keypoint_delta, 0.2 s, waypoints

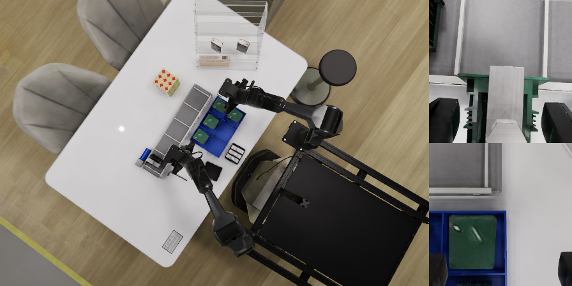R 62 1024 259, -40 88 26, 51 -2 86, 69. L -160 1080 6, -42 87 24, 53 1 85, 50. Camera 1187, 0 100 5, 100 0 0

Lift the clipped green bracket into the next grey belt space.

R500500500498500496502500503 L498491498483496487497493513
